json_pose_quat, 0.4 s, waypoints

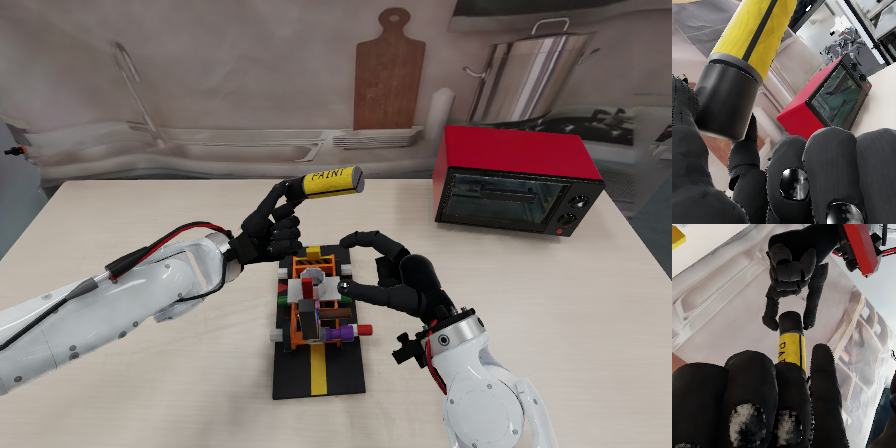R 391 -23 289, 5 99 15, -100 6 -6, 50, tips -22 -121 197, -13 -192 195, -4 -127 90, 6 -125 86, 10 -127 69. L 539 55 301, 38 -55 74, 43 -60 -67, 34, tips -29 135 191, -24 176 184, -11 134 94, -1 132 79, 10 126 67. Camera 93 -15 699, 68 1 -73, 0 -100 -2
{"right": {"position": [0.391, -0.023, 0.289], "rotation": [0.566, -0.465, 0.456, 0.506], "gripper": 0.050, "thumb": [-0.022, -0.121, 0.197], "index": [-0.013, -0.192, 0.195], "middle": [-0.004, -0.127, 0.090], "ring": [0.006, -0.125, 0.086], "little": [0.010, -0.127, 0.069]}, "left": {"position": [0.539, 0.055, 0.301], "rotation": [0.284, -0.103, 0.343, -0.890], "gripper": 0.034, "thumb": [-0.029, 0.135, 0.191], "index": [-0.024, 0.176, 0.184], "middle": [-0.011, 0.134, 0.094], "ring": [-0.001, 0.132, 0.079], "little": [0.010, 0.126, 0.067]}}

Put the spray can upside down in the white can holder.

{"right": {"position": [0.408, -0.029, 0.293], "rotation": [0.584, -0.451, 0.450, 0.503], "gripper": 0.052, "thumb": [-0.021, -0.122, 0.197], "index": [-0.012, -0.191, 0.195]}, "left": {"position": [0.540, 0.045, 0.303], "rotation": [0.280, -0.112, 0.320, -0.898], "gripper": 0.000}}
